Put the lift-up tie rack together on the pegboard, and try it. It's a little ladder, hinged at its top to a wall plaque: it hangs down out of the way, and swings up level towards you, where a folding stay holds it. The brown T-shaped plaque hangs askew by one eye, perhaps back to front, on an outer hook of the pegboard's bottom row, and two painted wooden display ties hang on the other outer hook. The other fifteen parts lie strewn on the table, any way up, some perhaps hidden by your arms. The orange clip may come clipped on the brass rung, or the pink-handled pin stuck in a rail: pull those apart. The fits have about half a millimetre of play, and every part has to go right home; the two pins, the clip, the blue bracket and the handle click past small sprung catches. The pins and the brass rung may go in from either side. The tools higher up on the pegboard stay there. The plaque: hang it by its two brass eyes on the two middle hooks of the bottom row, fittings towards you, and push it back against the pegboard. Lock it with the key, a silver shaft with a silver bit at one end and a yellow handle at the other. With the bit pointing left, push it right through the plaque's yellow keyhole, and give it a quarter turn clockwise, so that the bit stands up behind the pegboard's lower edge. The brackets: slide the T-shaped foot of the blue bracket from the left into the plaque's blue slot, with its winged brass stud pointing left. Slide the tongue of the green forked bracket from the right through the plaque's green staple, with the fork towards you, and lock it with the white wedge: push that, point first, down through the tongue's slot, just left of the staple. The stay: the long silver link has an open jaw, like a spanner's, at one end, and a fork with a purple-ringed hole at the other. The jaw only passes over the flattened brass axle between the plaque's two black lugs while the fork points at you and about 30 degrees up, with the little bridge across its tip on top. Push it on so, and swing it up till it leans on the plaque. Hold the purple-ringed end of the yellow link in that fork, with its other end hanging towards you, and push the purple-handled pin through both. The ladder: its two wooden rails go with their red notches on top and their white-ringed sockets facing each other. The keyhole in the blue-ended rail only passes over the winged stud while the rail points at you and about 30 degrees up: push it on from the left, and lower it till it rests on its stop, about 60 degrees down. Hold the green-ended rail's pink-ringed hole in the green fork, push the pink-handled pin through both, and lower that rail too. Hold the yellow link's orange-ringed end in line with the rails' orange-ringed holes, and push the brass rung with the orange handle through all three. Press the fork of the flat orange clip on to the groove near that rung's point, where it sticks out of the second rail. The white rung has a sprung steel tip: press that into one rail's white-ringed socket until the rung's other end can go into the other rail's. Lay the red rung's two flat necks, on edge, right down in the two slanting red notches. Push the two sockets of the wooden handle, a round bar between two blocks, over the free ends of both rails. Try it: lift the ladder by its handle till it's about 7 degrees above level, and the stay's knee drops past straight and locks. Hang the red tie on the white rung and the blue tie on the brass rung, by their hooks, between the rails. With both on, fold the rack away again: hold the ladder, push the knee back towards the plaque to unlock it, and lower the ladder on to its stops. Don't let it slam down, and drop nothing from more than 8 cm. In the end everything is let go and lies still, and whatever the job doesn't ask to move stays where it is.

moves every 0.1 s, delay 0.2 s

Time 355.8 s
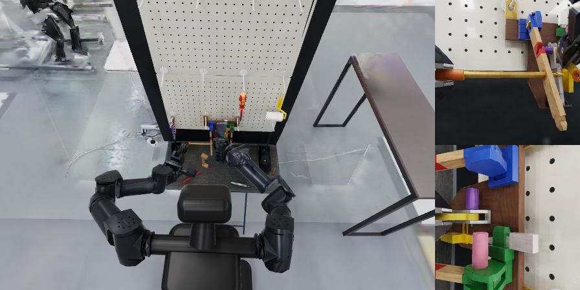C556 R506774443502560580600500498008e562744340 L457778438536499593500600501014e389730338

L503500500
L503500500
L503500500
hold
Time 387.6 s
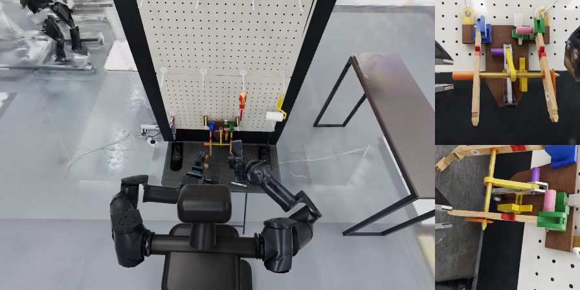C556 R524781417489566575598496518014e588747321 L482778425522500598498600501023e408742342

R512524495492485492505
R511524494492485492500
R511523495493485493500
R511525494492485493500
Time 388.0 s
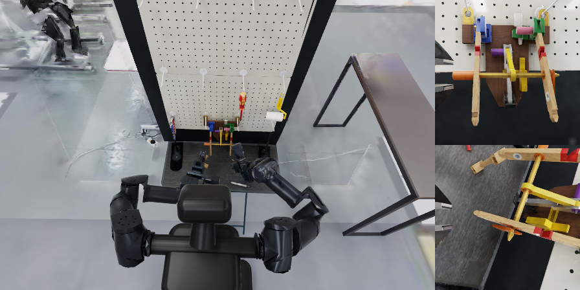C556 R527792414480575563591490541020e593741324 L482778425522500598498600501023e408742342

R511525494492485492500
R510524495493485492500
R510524494492485492505
R511524493492484492505
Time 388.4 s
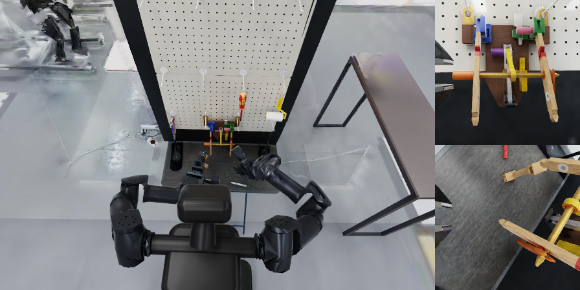C556 R530802411475584549578488562020e594736328 L482778425522500598498600501023e408742342

R511523494493484493505
R511524494492485493500
R511525494492485492500
R509524495493485492500
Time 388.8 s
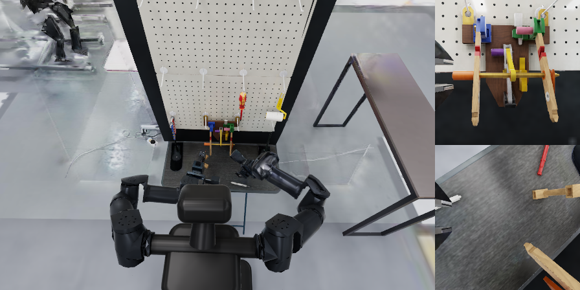C556 R534813407474591532560490579025e593731333 L482778425522500598498600501023e408742342

R508523494493485493500
R508520495493487494500
R506515497495491495500
R505511498497493496505e492503504
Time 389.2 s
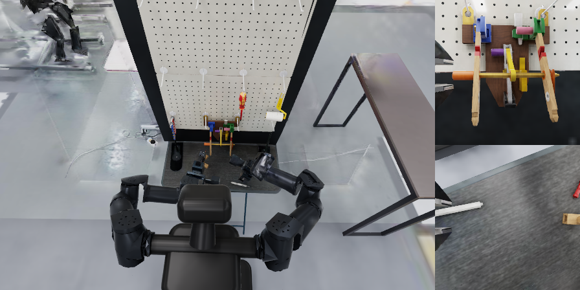C556 R538822404477596516541494591026e590729337 L482778425522500598498600501023e408742342

R503510498497493497505e493503503
R502510497497495498500
R503508498497495498500
R503506499498495498500
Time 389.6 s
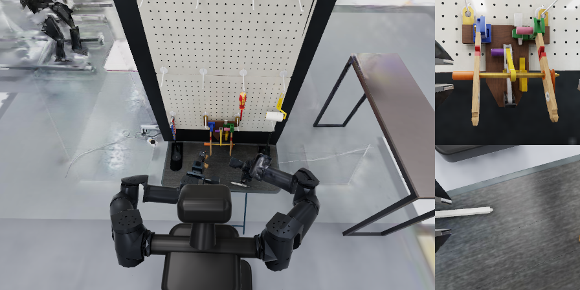C556 R539827403480597510532497595030e588729339 L482778425522500598498600501023e408742342

R502503500499498498500
R501504499498498498500
R502505500498496498500
R502504500499497499500
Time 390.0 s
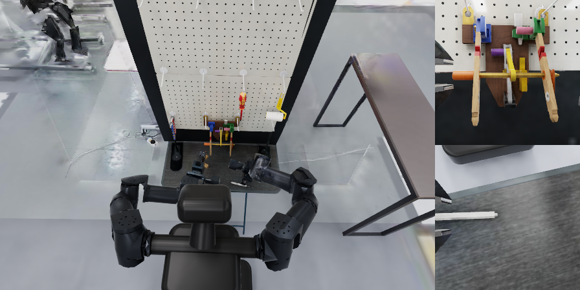C556 R540829402482598506528499596030e586729340 L482778425522500598498600501023e408742342

hold
hold
hold
hold
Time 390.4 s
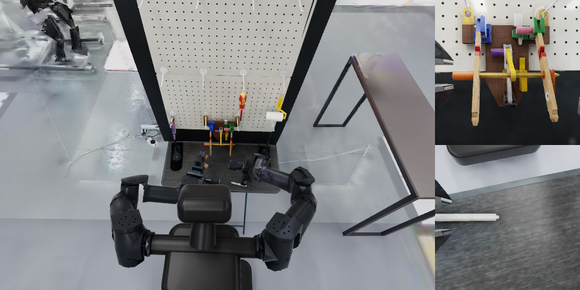C556 R540830402482598505525500597030e585729341 L482778425522500598498600501023e408742342

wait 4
R499505501
R499510501
R498516498
R498519497499499499500
R498518498
R498513498
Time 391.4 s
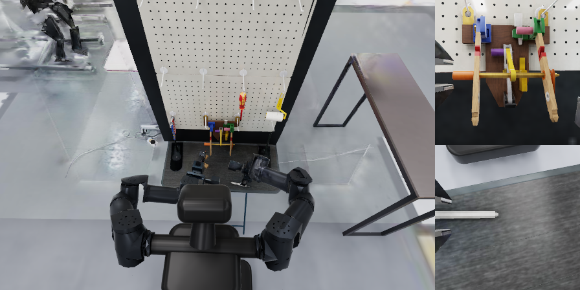C556 R540834403483598505525499597030e583731341 L482778425522500598498600501023e408742342

R499511498
R500510498
R499510498
R499509498
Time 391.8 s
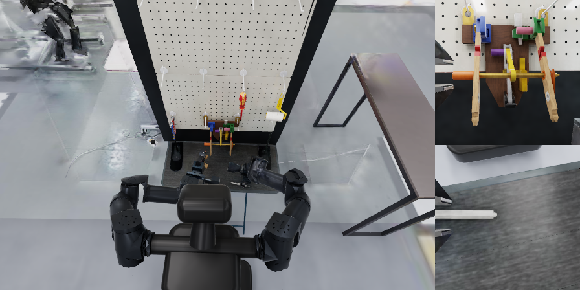C556 R539839403483598505524500597030e579733342 L482778425522500598498600501023e408742342

R499508498
R500507498
R499507499
R499505499
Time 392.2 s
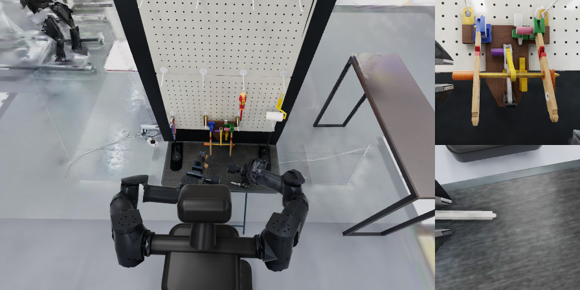C556 R539841403483598504524500597030e578735342 L482778425522500598498600501023e408742342

R500503498
R501501499499500500470
R500501499499500500470
R500501499500500500482
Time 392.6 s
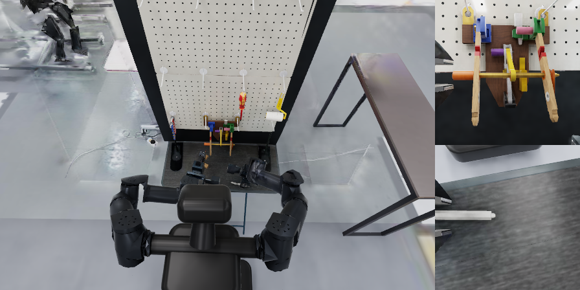C556 R539842403483598504524500597019e577735342 L482778425522500598498600501023e408742342

R500501499500500500491
R500501499500500500490
R500500499500500500490
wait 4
R501497499
R500492499
R499482499 L494501502499502499500
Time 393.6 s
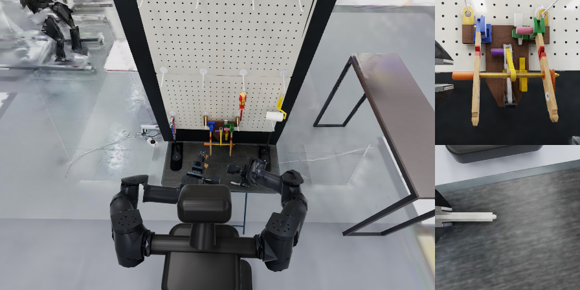C556 R539842402483598503524501597011e578735342 L482778425522500598498600501023e407742342

R499473498502500501490 L488502503497503497500
R494467502506499501490 L477504511495506495500
R490465504509498501490 L473505516493509492500
R482465507512496502490 L474506527493509492500
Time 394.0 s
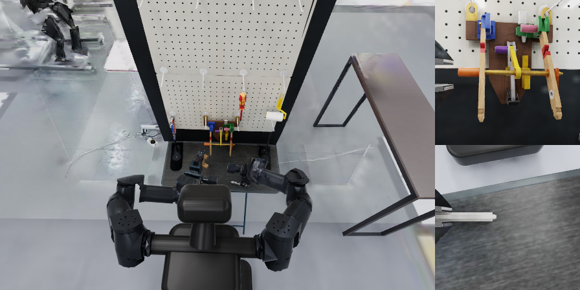C556 R538833401483598507524498597011e583731341 L479780426528503596503600496023e402739341

R481467510515495502490 L485508533493509491500
R486478507511497501490 L491504526496506494500
R487480506510497501490 L495504527496505495500
R484476509512496501490 L503508532493508493500
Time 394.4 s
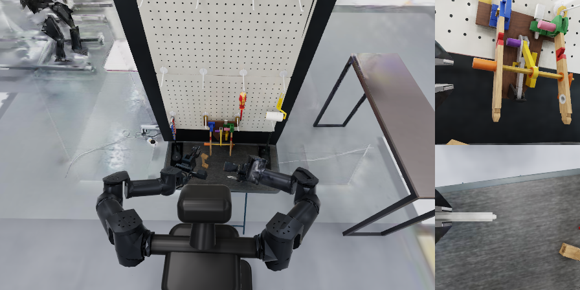C556 R532821404481596523519481596011e589728339 L472784436541509591513598485023e395734340

R484477507511496501490 L502505533495507494500
R483475508513496501490e504503495 L500505533496506494500
R481472510515496501490e504504494 L503508533494508493500
R484480504510497502490 L500505527496505496500
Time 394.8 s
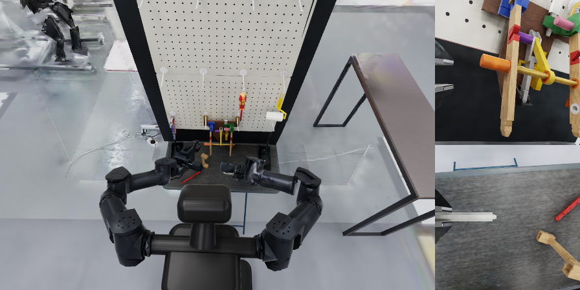C556 R526812408479590539514463592011e591727338 L474788447553512584521594473023e400734344

R484480505511497502490 L498502520498502498500
R483475508514496501490 L502502514498502497500
R484480504510496501490 L501501511
R484481507512496501490 L499501505
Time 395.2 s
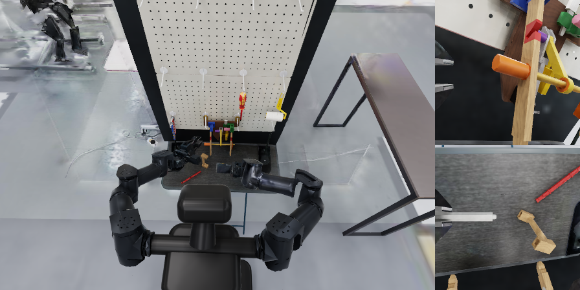C556 R519802411475581554510447584011e592728337 L475789455559513580524591467023e409735348

R481476513516496501490
R485486506509497501490
R484490509510496501490
R481487517516495501490
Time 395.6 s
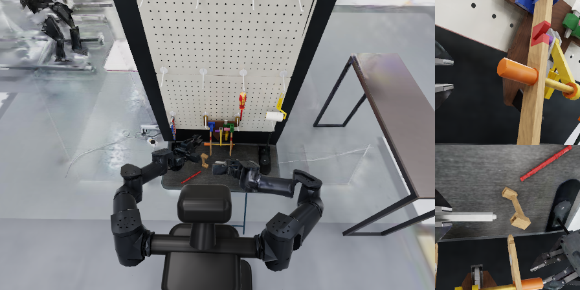C556 R513794415471570565507434575011e591728337 L475790456559513580524591467023e412736348

R478490517516495501490
R481494515514495501490
R486497511510496501490
R491498510508498500490
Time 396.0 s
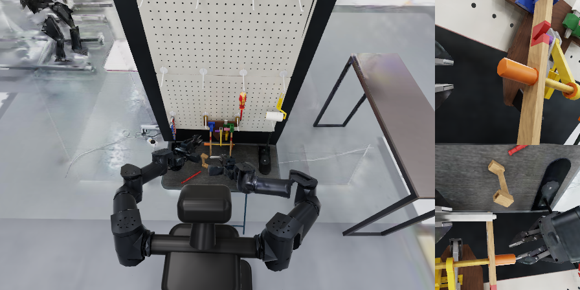C556 R505788423465553577503418557011e588730338 L475790456559513580525591467023e412736348

R493497510508498500490
R493498508507497501490
R496500506505498501490
R501501504
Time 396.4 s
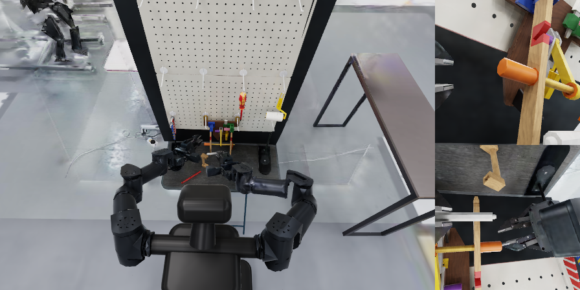C556 R502786427462543582502412547011e586731339 L475790456559513580525591467023e412736348

R503501504502500500490
R506500505503500500490
R505502503
R505503501
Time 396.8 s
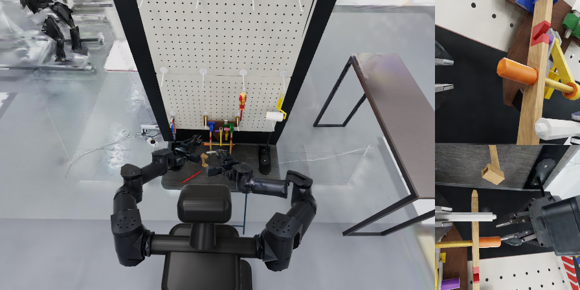C556 R502786429461539583502410543011e586732339 L475790456559513580525591467023e412736348

R505502501
R505502501
R503501501
hold
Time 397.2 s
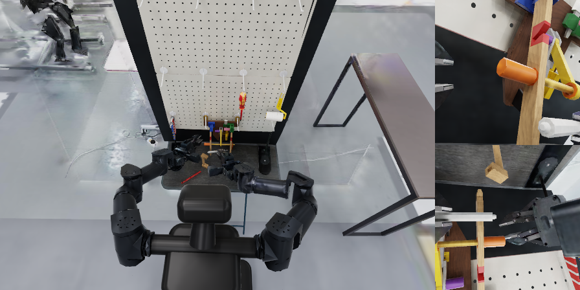C556 R504786429461539583502410543011e587731338 L475790456559513580525591467023e412736348

hold
R502501501
R504501501500501499490
R506502502500502499490
R505502501500502500490
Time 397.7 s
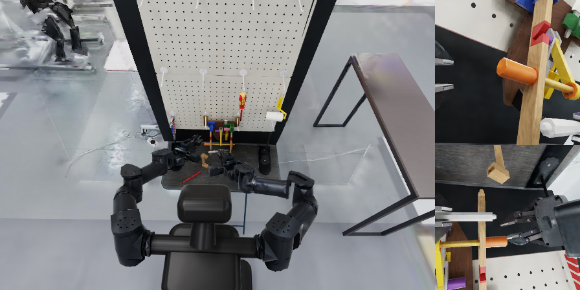C556 R505786429462539584502410543011e587731338 L475790456559513580525591467023e412736348

R505501501
R505501501
R506501502
R506501502
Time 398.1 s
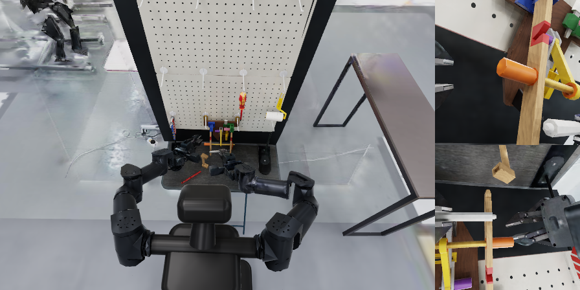C556 R507787430463539584502410543011e588731338 L475790456559513580525591467023e412736348

R508501502500501499490
R508501502
R508501502500502500490
R508501502
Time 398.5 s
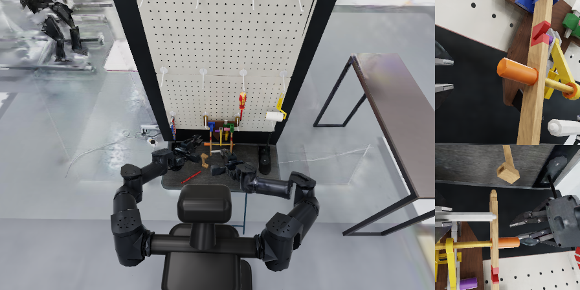C556 R509787430464539584502410543011e589731337 L475790456559513580525591467023e412736348

R507501502
R506501502
R505501501
R504501501
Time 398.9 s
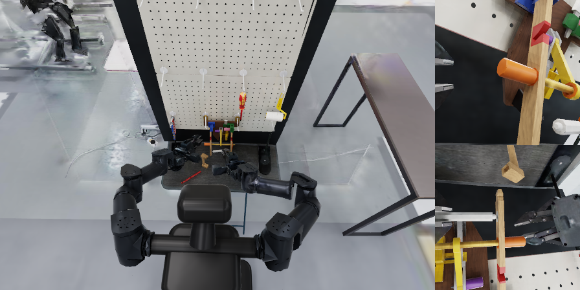C556 R510787430464539585503410543011e589731337 L475790456559513580525591467023e412736348

R503500501
R502500501
R502500501
R502500501
R502500501
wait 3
R500500500
R499500500
R498501501500503498490
R497501502500505497490
R496500501500505498490
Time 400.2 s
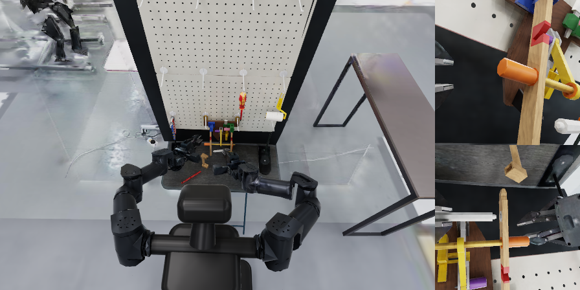C556 R512787431467540586503410543011e589731337 L475790456559513580525591467023e412736348

R497500501499505498490
R496500501500505498490
R496500501500505497490
R496501501500504498490
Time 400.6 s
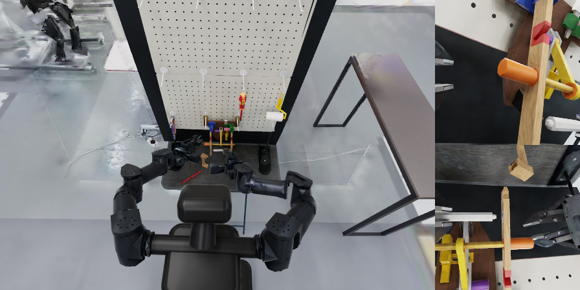C556 R511788432476541588503410543011e585733339 L475790456559513580525591467023e412736348

R496500501500503499490
hold
hold
hold
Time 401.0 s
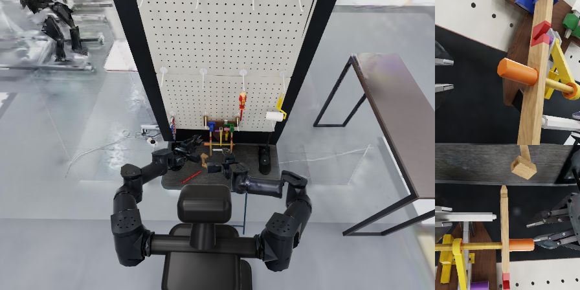C556 R511788432481542589503410543011e581734340 L475790456559513580525591467023e412736348

hold
R499500500
R498500500
R496500500
R494500500
R494500500
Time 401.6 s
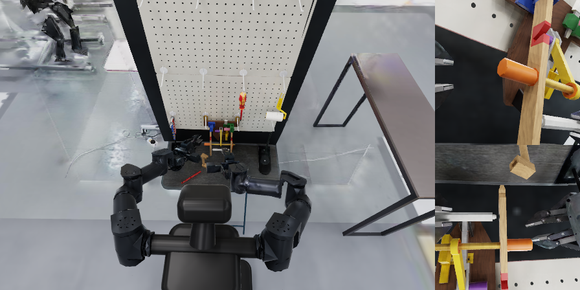C556 R510788432481542589503410543011e580734340 L475790456559513580525591467023e412736348

R494500500
R494500500
R494500500
R496500500
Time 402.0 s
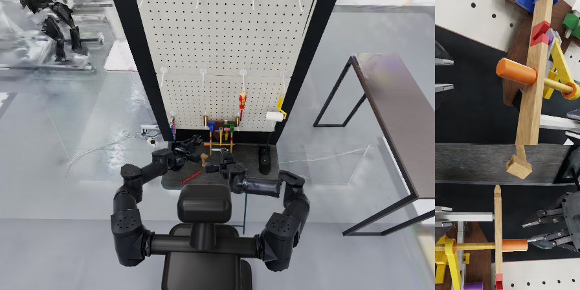C556 R508788432481542589503410543011e579735341 L475790456559513580525591467023e412736348

R497500500
R498500499
R498499499
R498499499
R498500499
R498500500
R498499500
R498499500
R498500499
R498500499
R498499500
R498499500
R498500499 L499503498498500500500
R498500499 L497505495495500499500
R498500500500499500514 L492511489491498498500
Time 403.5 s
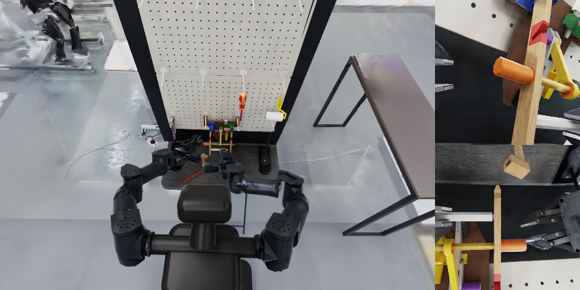C556 R508788432481542589503410543011e578735341 L475790456559514579525591466023e411736348

R499500500 L489515484488496497500
R499500500500500500507 L489519478485496497500
R499499499 L489519476483496496500
R499498496 L488519476483495496500
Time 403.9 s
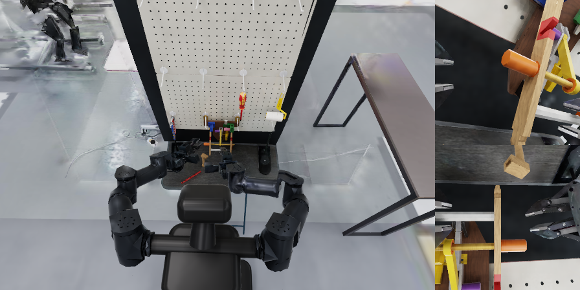C556 R508788433481542589503410543022e579735341 L472796450556526579530582452023e405735345

R499497493 L489519476483496496500
R500494487 L489520476483496496500
R501493482 L487520477483495497500
R501492480 L488520476483496497504
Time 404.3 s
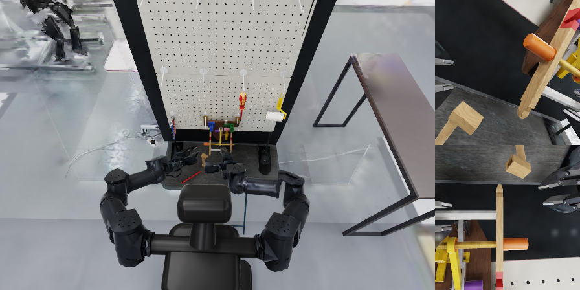C556 R509787431482542589503410543021e580735340 L467805440553542573538565435023e396735341

R501493480 L489519477484496496500
R500495485 L487520477484495496500
R499498489 L487520476483495497500
R499500493 L487520477483495497500
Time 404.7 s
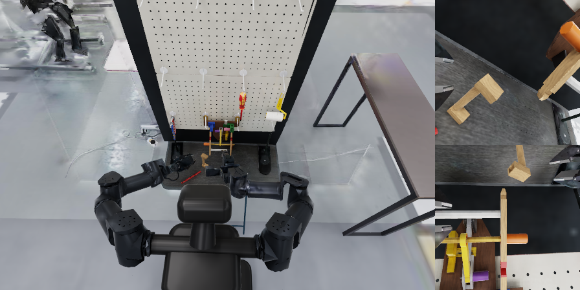C556 R510783424482542589503410543021e583734339 L463813430552556564546545423026e392734338

R498501496 L488519478483495496500e493504491
R497501497 L488519478484496497500e495505491
R497501498 L489516481487496497500
R497501498 L491512486490497498500
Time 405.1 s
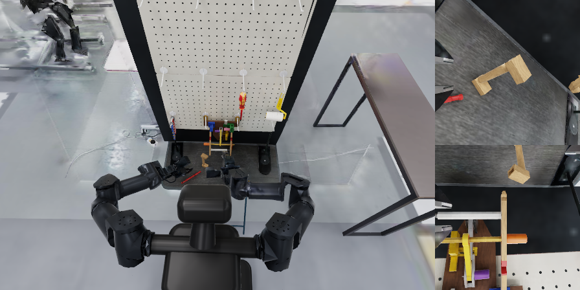C556 R510783423482542589503410543021e584734338 L459822420551569552553522418026e389734335

R497500498 L491510489491497499500
R497500498 L492508492493498499500
R497501498 L492508493495498499500
R497501498 L493507494495498500500
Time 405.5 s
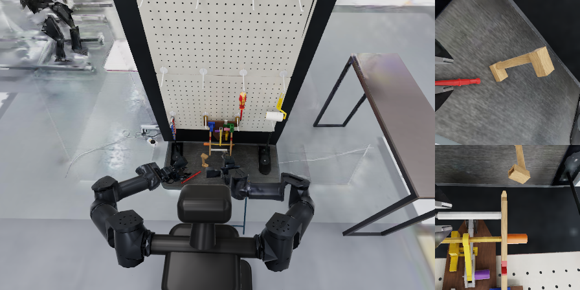C556 R511783423482542589503410543021e584734338 L457826415552573544556510418026e388735334

R497500498 L493506494495498500500
R497500498 L495503497497499500500
R497501498 L494504498497499500500
R497501498 L494505496496498500500
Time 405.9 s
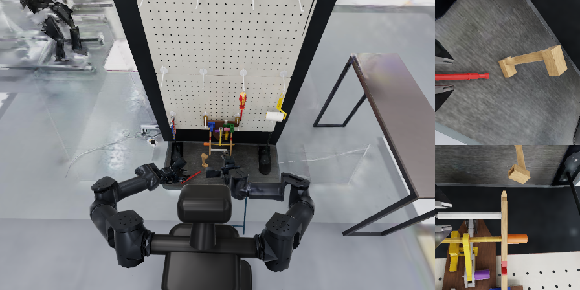C556 R511783423482542589503410543021e584734338 L456828413552575540557504418026e388735333

R497500498 L495505496497499500500
R497500498 L497503498
R497501498 L497501500
R497501498 L498500500
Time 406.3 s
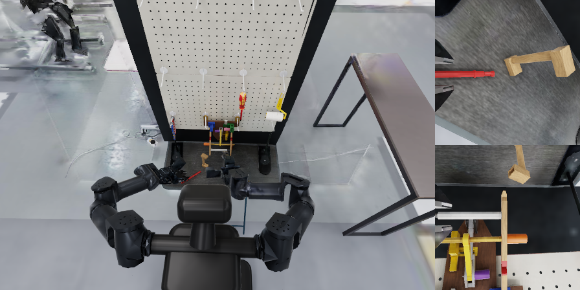C556 R511783423482542589503410543021e584734338 L454829411552576538558500419026e388735333

R497500498
R497500498 L498501500
R497501498 L498501500
R497501498 L498501500
R497500498 L498501500
R497500498 L498500500
R497501498 L498500500
R497501498
R497500498
R497500498
R497501498 L500505502
R497501498 L503509503
R497500498 L507515503
R497500498 L507517503
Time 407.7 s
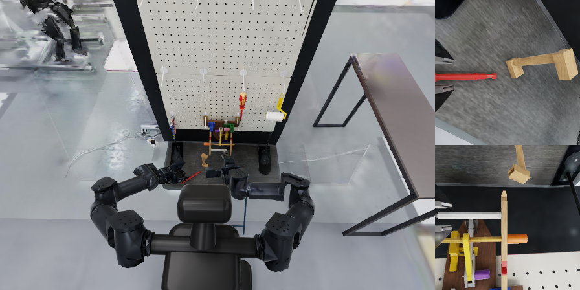C556 R511783423482542589503410543021e584734338 L454831412552576538558501419026e390736334

R497501498 L506516503
R497501498 L504511502
R497500498 L504509502
R497500498 L504508502499499500500
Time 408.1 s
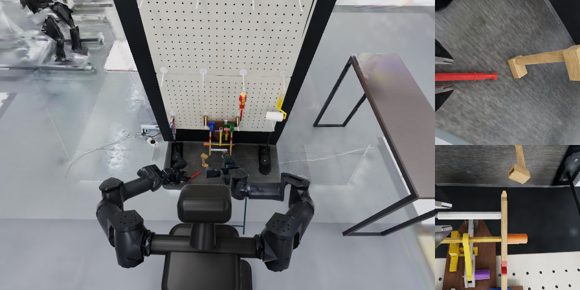C556 R511783423482542589503410543021e584734338 L457836414552576538558501419026e394740335

R497501498 L504507501
R497501498 L504507502
R497500498 L503506502
R497500498 L504505501
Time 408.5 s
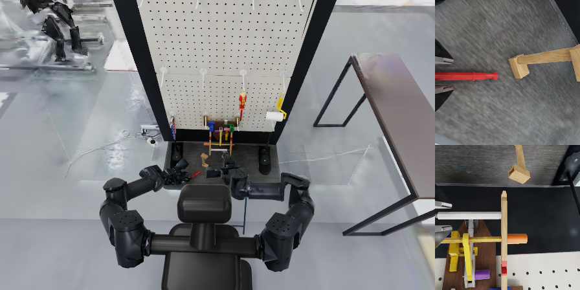C556 R511783423482542589503410543021e584734338 L458839415552577538559500419026e397741336

R497501498 L503504501
R497501498 L503503501
R497500498 L502501501
R497500498 L501500500500500500474
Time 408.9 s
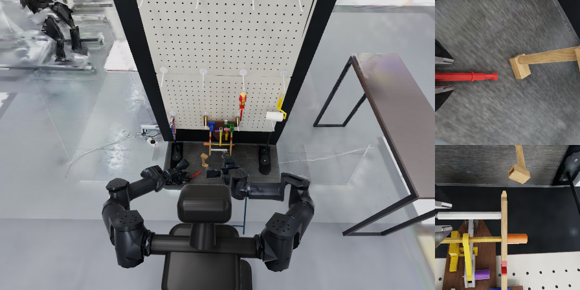C556 R511783423482542589503410543021e584734338 L459841415552577538559500419026e399742336

R497501498 L501500500500500500474
R497501498 L501500500500500500484
R497500498 L501500500500500500492
R497500498 L501500500500500500492
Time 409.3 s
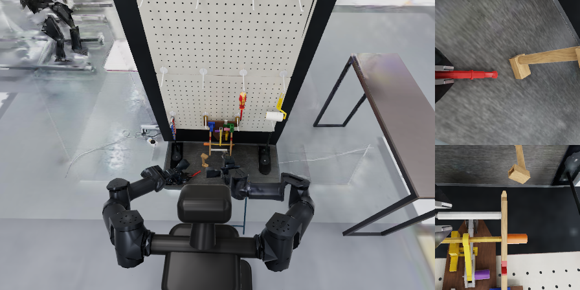C556 R511783423482542589503410543021e584734338 L459841415552577538559500419009e400742337

R497501498 L501500500500500500492
R497501498
R497500498
R497500498
R497501498
R497501498
R497501498
R497500498
R497500498
R498500498
R498500498
R498500498
R498500498
R498500498
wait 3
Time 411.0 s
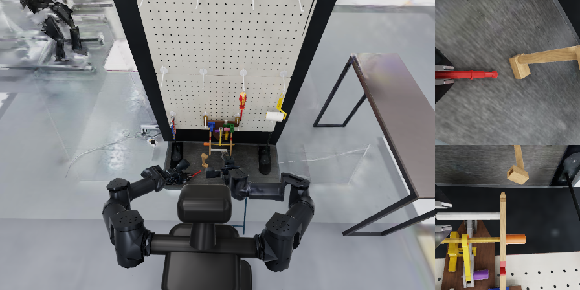C556 R510783422481542589503410543021e584734338 L459841415552577538559500419009e399742336

R499499500498501501500 L500496499
R500498499497502501500 L500492498
R499494499493504504500 L498482499
R498493498490506506500 L498474499502500500491
R498488500489507507500 L502469501505502501491
R497489498487507507500 L504468500507503502491
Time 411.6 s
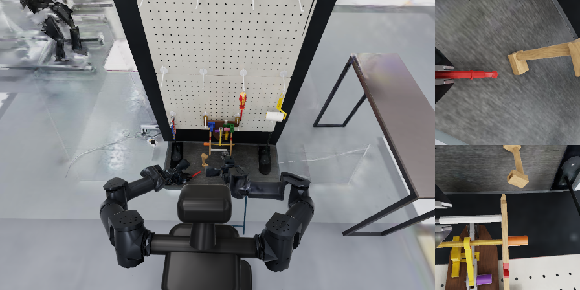C556 R511782422484550585509415551021e583734339 L459835413551577538559500419009e395740336

R498486499487508507500 L508469502512505503491
R497485499487508508500 L509472502515506504491
R497485500487508508500 L512474501515506504491
R498486500487508508500 L512473502516507504491
